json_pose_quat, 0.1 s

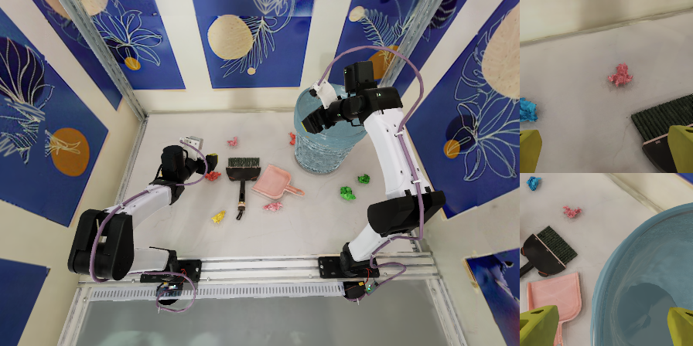R 407 -181 320, 53 46 -72, 68 -73 4, 70. L 400 207 145, 84 -31 -44, -34 -94 2, 84. Camera -108 -5 846, 51 0 -86, -2 -100 -1
{"right": {"position": [0.407, -0.181, 0.320], "rotation": [0.122, -0.859, -0.348, -0.355], "gripper": 0.070}, "left": {"position": [0.400, 0.207, 0.145], "rotation": [0.100, 0.837, -0.138, 0.521], "gripper": 0.084}}

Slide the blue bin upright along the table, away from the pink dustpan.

{"right": {"position": [0.403, -0.178, 0.304], "rotation": [0.126, -0.853, -0.350, -0.366]}, "left": {"rotation": [0.099, 0.837, -0.138, 0.521], "gripper": 0.082}}
